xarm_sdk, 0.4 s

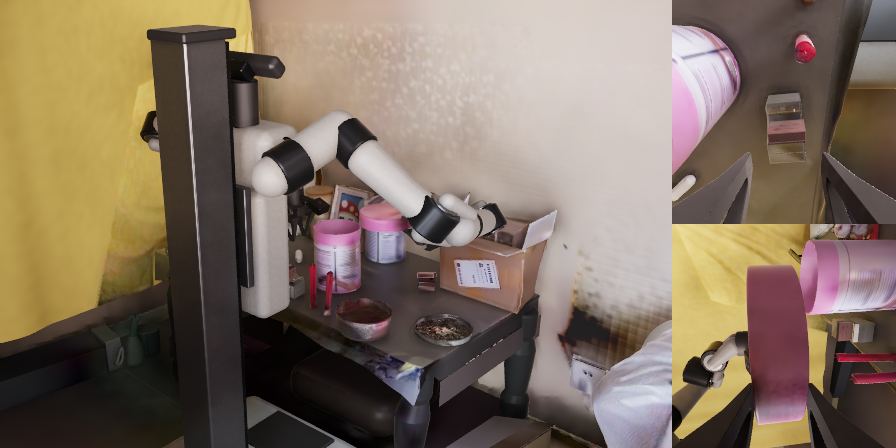R 409 -124 260, 8 99 -13, -1 -13 -99, 32. L 318 165 187, 2 -10 -100, -100 1 -3, 44. Camera -1063 -1122 905, 72 60 -34, 64 -77 0
right.set_servo_cartesian([409.1, -124.2, 260.0, -97.7, -0.3, -4.8])
right.set_gripper_position(306)
left.set_servo_cartesian([318.1, 165.4, 187.0, -178.5, -5.5, -90.6])
left.set_gripper_position(417)

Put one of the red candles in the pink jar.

right.set_servo_cartesian([409.0, -124.3, 258.9, -97.5, -0.1, -5.0])
right.set_gripper_position(0)
left.set_servo_cartesian([301.1, 124.0, 176.1, -179.4, -1.4, -90.3])
left.set_gripper_position(425)
